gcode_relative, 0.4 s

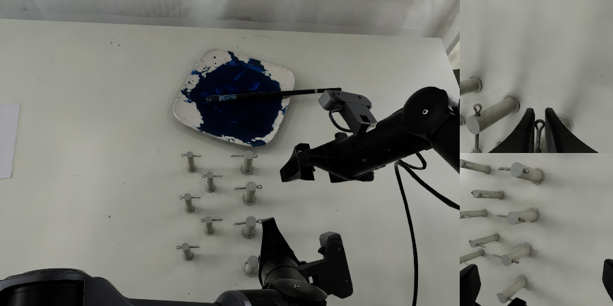R 283 -141 154, 8 48 -87, 22 -86 -46, 99. L 162 -86 70, 49 -2 -87, -85 -24 -47, 7. Camera 4 0 716, 49 -1 -87, 2 -100 2

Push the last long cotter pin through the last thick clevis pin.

T1 G91 G1 X0.0 Y0.0 Z0.0 A0.0 B0.0 C0.0 S99.8
T2 G91 G1 X-1.8 Y8.0 Z-0.8 A0.0 B0.0 C0.0 S2.2
